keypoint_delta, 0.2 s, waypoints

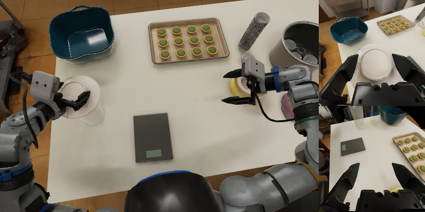R 204 486 261, -79 59 15, 20 2 98, 80. L -238 446 236, 26 52 81, 95 1 -31, 80. Camera 652, 0 92 38, 100 0 0

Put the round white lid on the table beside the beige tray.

R500500500500500500500500500 L500505500504504494496507497
